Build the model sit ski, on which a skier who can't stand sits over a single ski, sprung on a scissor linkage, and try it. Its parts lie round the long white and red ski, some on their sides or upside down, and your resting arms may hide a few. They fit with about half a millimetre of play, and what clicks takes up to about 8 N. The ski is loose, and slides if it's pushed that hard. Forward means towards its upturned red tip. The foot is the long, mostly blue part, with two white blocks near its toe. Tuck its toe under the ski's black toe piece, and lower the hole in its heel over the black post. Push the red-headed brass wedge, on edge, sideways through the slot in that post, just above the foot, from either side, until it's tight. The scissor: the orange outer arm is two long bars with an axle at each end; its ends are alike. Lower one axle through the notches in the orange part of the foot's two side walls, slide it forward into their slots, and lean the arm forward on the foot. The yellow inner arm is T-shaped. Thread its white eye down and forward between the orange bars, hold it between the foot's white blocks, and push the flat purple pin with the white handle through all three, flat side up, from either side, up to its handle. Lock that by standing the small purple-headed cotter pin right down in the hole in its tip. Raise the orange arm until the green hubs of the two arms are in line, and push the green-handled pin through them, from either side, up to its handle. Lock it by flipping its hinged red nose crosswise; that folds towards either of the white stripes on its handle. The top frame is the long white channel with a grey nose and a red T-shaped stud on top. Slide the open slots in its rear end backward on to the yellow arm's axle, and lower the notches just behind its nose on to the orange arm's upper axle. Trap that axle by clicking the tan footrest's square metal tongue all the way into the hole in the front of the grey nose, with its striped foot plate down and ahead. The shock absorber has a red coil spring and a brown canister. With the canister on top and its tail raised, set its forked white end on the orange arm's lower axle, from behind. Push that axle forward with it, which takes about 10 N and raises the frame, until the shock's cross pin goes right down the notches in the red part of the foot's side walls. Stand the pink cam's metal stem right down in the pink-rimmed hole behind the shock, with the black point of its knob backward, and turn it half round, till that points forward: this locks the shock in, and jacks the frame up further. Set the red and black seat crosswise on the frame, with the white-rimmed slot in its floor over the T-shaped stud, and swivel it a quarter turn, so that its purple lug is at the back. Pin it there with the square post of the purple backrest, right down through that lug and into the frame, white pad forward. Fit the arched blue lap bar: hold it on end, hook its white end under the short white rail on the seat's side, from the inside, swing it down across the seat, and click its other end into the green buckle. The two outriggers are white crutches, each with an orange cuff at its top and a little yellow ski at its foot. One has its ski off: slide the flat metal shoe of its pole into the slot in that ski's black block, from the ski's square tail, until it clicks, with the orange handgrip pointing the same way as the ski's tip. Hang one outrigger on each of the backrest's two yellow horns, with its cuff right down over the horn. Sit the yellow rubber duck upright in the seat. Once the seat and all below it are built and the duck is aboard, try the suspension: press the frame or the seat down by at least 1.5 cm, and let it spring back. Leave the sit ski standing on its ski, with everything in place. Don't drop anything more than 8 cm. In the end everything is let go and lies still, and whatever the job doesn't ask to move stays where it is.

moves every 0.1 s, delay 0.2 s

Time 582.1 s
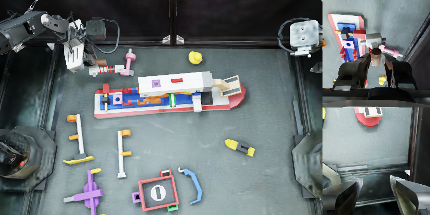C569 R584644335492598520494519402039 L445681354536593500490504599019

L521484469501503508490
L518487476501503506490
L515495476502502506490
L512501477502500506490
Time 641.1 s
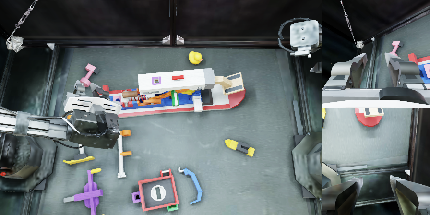C569 R584644335492598520494519402039 L437673336450543575575564513034

L502506500498484482500
L503505500498484482500
L504505500498483482500
L504505499499483482500
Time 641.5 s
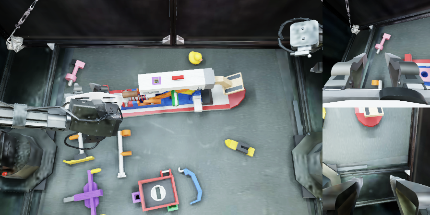C569 R584644335492598520494519402039 L436675335446556563583549527034

L506504499499483481500
L507503499499483482500
L508502499499482482500
L509501499499482482500
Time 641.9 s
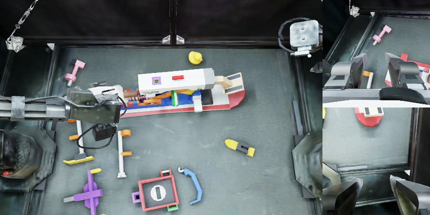C569 R584644335492598520494519402039 L436677334446567551583533544034

L510501499499482483500
L511500499499482482500
L512500500500482483500
L512499500500482483500
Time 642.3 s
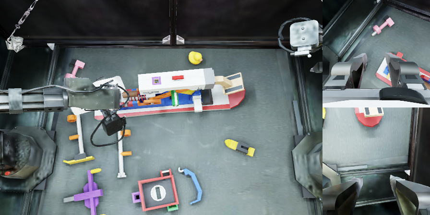C569 R584644335492598520494519402039 L438678333449577538576519562034

L513499501499482483500
L514499501499482483500
L515498501499481483500
L517497502500481483500
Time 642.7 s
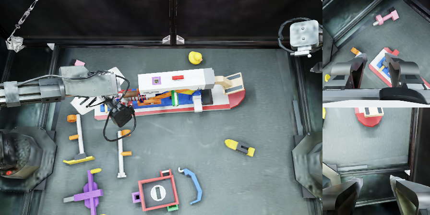C569 R584644335492598520494519402039 L440679332456586527563508577034

L517497502500481483500
L517497503499481483500
L518497504499481483500
L519496505499480483500
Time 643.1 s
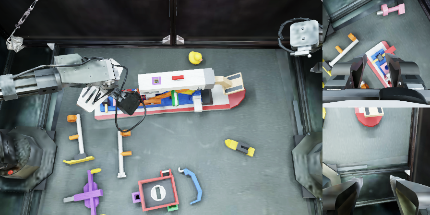C569 R584644335492598520494519402039 L444680332466593516545501589034

L520496506499480483500
L520497506499480483500
L520497507500482484500
L519496507500484485500
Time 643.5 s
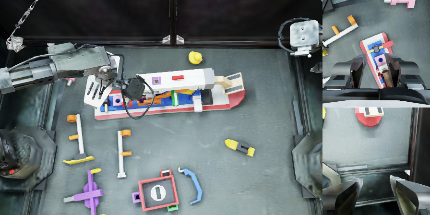C569 R584644335492598520494519402039 L448680332479597507523498597034

L517495506500487487500
L515495507500488489500
L515495507500488489500
L515494508500488489500
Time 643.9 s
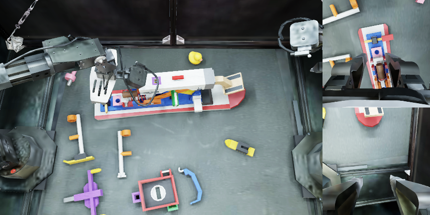C569 R584644335492598520494519402039 L452681333490599503506498600034

L514494508501489490500
L511494506501493493500
L509494505501497495500
L507494504501498496500
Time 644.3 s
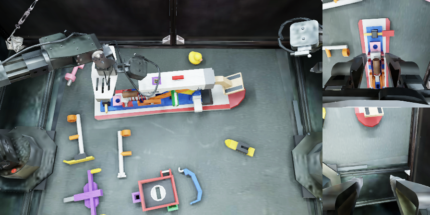C569 R584644335492598520494519402039 L454681334497600501495499600034

L507494505502498496500
L506494505502498496500
L507495505502499497500
L506495504502499497500
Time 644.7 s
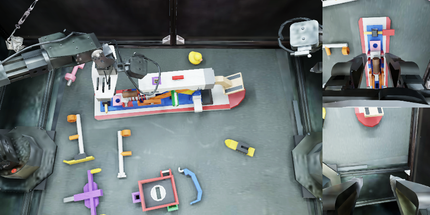C569 R584644335492598520494519402039 L455680334497600501495499600034

L506495504501499497500
L506495504501499497500
L506495505501498497500
L506495504502498497500
L506495504502499497500
L506495505502499497500
L506495504501499497500
L507495504501499497500
L506495504501499497500
L506495505502499497500
L506495505502499497500
L506495505502499497500
L506496504501499497500
L506496504501499497500
L506495505502499497500
L506495505502499497500
L506496505502499497500
L506496504501499497500
L506495504501499497500
L505496504501499497500
L505495504502499497500
L506495504502499497500
L505503503501498497500
L505508501501498497500
L504512500501498498500
L503510499
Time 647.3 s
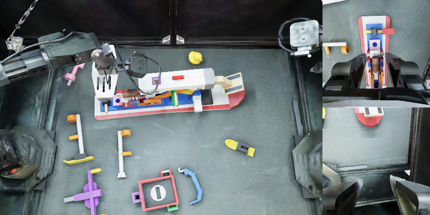C569 R584644335492598520494519402039 L455681334499600502494498600034

L504509500
L503511500
L503512500
L503512500
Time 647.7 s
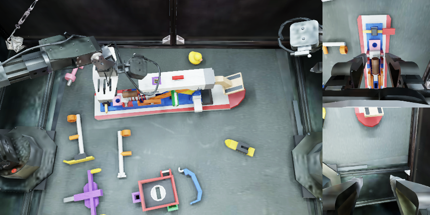C569 R584644335492598520494519402039 L455683334500600502493498600034

L504511501
L503512500
L503509500
L503506500
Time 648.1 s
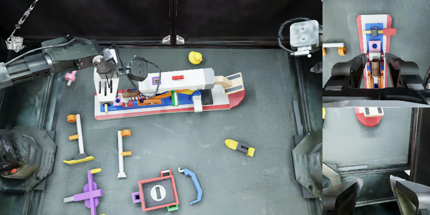C569 R584644335492598520494519402039 L455686334500600502493498600034

L503505500
L503504500
L503504500
L504504500
L504504500
L504504500
L504503500
L504503500
L504503500
L504503500
L503504500
L503502500
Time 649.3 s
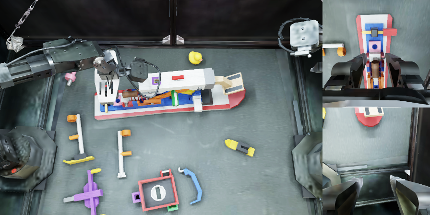C569 R584644335492598520494519402039 L455687334500600502493498600034

L502501500
hold
L502501500
hold
L501501500500500499465
L501500500500500499465
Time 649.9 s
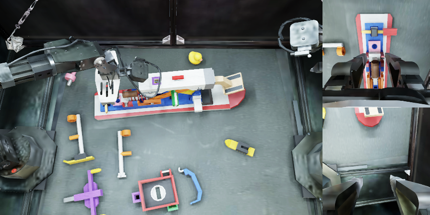C569 R584644335492598520494519402039 L456688334500600502492498600034

L501500500500500500479
hold
hold
hold
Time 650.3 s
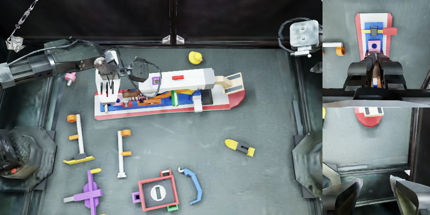C569 R584644335492598520494519402039 L456688334500600502492498600000

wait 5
L501494500
L501489501
L499475504500494499500
L496464507500489499500
L494469512501483499500
L490481516501479499500
